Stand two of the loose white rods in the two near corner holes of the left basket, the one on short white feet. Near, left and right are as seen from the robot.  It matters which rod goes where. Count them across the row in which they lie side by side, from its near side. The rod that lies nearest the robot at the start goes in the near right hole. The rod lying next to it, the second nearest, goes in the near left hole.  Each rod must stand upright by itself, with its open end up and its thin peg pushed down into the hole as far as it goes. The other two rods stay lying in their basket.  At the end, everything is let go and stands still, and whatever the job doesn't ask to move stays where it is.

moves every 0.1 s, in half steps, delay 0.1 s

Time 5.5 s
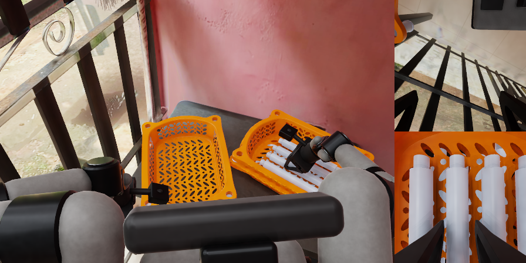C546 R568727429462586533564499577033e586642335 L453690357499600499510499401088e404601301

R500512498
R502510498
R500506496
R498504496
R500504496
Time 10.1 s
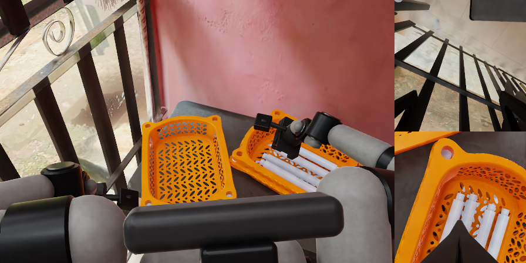C546 R554700423471588537535474590000e598625329 L439687352499600499510499401088e404590287

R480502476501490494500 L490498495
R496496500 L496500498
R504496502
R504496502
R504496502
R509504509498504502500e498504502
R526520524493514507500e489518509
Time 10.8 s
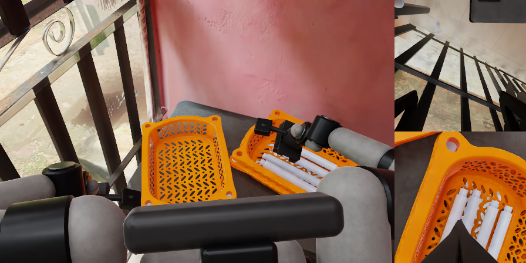C546 R553701421472589536531473591000e598626328 L439687351500600499509499400088e404590287

R543546534486524519500e478538516
R540568528479530528500e470552519
R537586511475532532500e466558519
R522580500479526530500e467550515
R504554496486516521500e477534510
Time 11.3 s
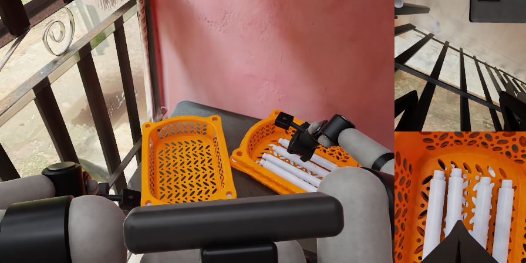C546 R566713429465588533556492582000e593633332 L439687351500600499510499400088e404590287

R492524495493506509500e490516505
R490504499
R492498499
R496498500
R496498500
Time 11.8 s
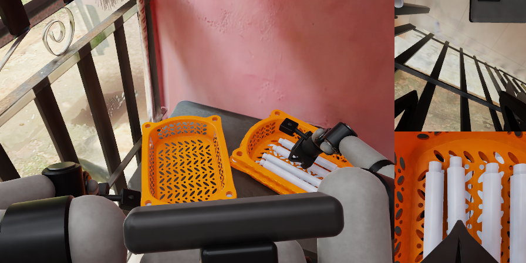C546 R567719428462587530561499579000e590637333 L439687351500600499510499400088e404590287

R496498500
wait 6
R493510505500498500533
R487518511500496500533
R487520509502498500526
R496516504502500500507
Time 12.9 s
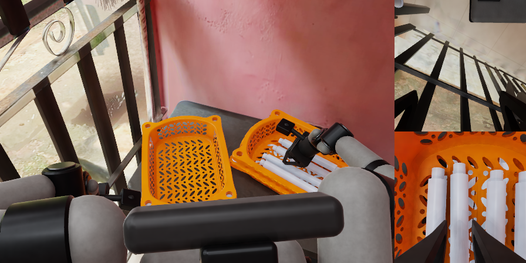C546 R564721429460587529559501580032e588639334 L439687351500600499510499400088e404590287

R504518502
R506524503
R502524500
R500520500
R504516502
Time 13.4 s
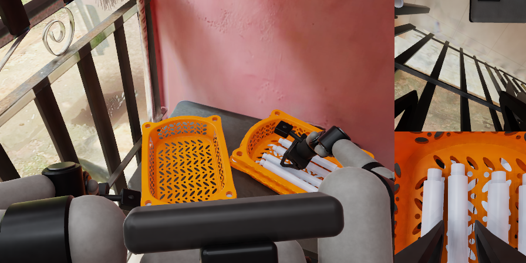C546 R564724430460587530560500580033e586641335 L439687351500600499510499400088e404590287

R506518503
R504520500
R500518498
R500520496
R503522494
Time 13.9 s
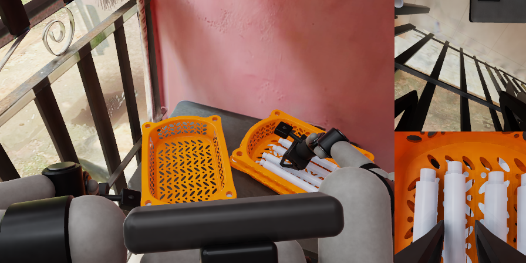C546 R564726431460586531560499580033e584642336 L439687351500600499510499400088e404590287

R502520496
R502512498
R500506498
R502506498
R502506496
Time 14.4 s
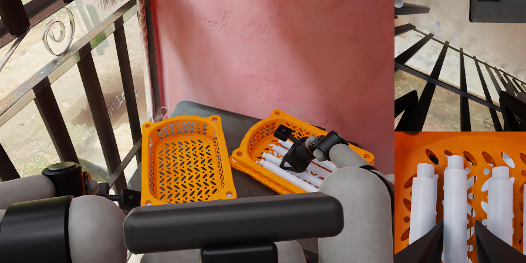C546 R565728431460586531560499580033e583643337 L439687351500600499510499400088e404590287

R502504498
R504506496
R504506496
R502506496
R502506496
R504506496
R504506496
R504506496
R504504498
R504506496500500500467
R504504498500498500467
R504506496500500500479
R504506498500500498479
R504506496500500498479
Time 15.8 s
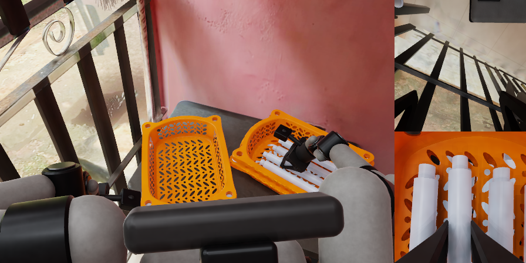C546 R564728431459586530559500581022e583643337 L439687351500600499510499400088e404590287

R504506496
R504508496
R505508494
R504506496
R504508496
R504508496
R504506496
R504506496
R504508496
R504508496
R504506496
R502506496
R504506496
R506508497
R507510495498500498514
R504510496498500498509
R502510498500500498508
R502506498
R502504500
R504506498
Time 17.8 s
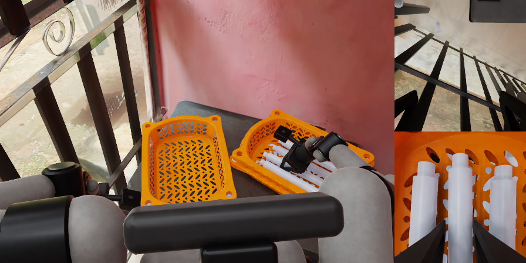C546 R564729430460586530559500581030e582643337 L439687351500600499510499400088e404590287

R504506498
R502504498
R502504498
R504504498
R504504498
R502504500
hold
R502502500500500500470
R502502500500500500470
R504502500500500500479
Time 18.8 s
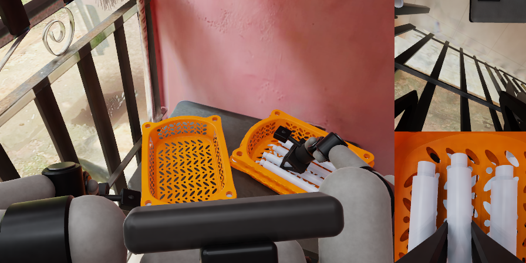C546 R564730430460586530559499581022e582643337 L439687351500600499510499400088e404590287

R502502500500500500479
R502502498500500500479
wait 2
R502504498
R502504498
hold
R502492498 L498500498
R500480498 L494500497
R494452495 L488500495
R501432490 L486498495
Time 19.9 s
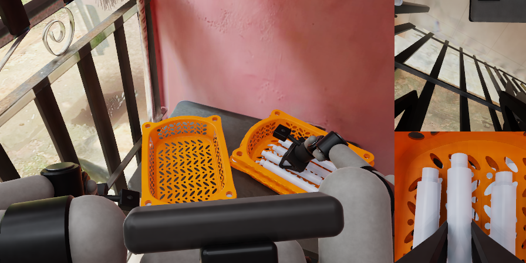C546 R563727430458586530559500581022e584642336 L438687351500600499510499400088e404589286

R493408489507490487490 L480498494
R485396485516480477490 L476496494
R468406475523466468490 L470496493e510478483
R467420469525460462490 L466496493e512478481
R461438464526458458490 L467486505
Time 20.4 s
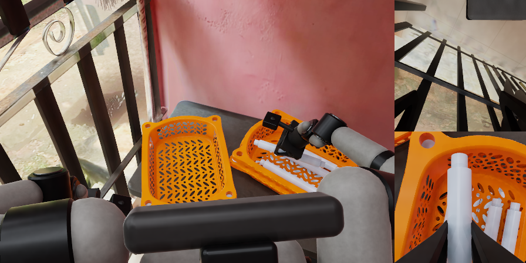C546 R553704424467588533537480591022e595629331 L432688347500600496511496401088e405586282

R453442466528458460490 L475484508
R445448465530458460490 L472492496
R441454465530458460490 L468496495
R437462464527458462490 L472496494
R433466466527458462490 L476496494
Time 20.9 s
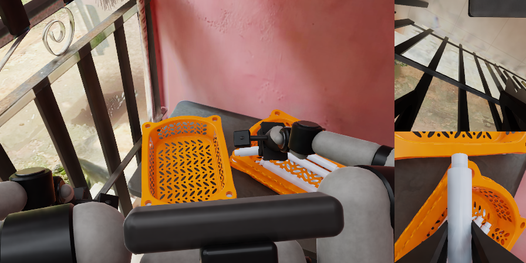C546 R539694415480588543494455589022e597619329 L428685347500600499509499400088e406584278

R427470465529458462490 L482496494
R417474463529456464490 L486498497
R411478462527456464490 L492500499
R416480469529458464490 L494500499
R410482470529456464490 L494500499
